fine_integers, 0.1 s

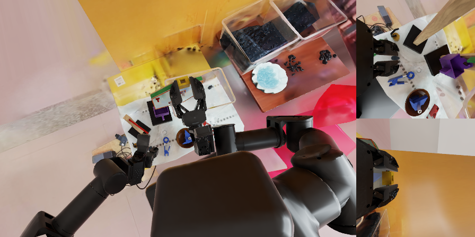R 409 -125 351, 95 -18 26, -19 -98 0, 47. L 296 110 14, 34 -25 -90, -59 -81 0, 16. Camera 158 26 900, 24 -13 -96, -45 -89 1
40949,-12502,35137,18173,-1769,23678,4651,29618,11015,1430,27934,-9128,6247,1585

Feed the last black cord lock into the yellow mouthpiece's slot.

40878,-12439,35360,18163,-1796,23758,4763,29522,11059,1446,27980,-9150,6110,0
